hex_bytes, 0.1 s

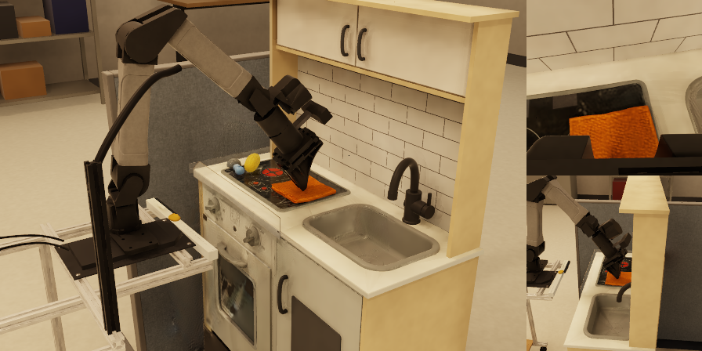R 78 538 1263, 56 79 25, 40 0 -92, 18. Camera 560, 0 38 93, 100 1 0

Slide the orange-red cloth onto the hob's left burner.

7FB7E280182A7FC7D3C19
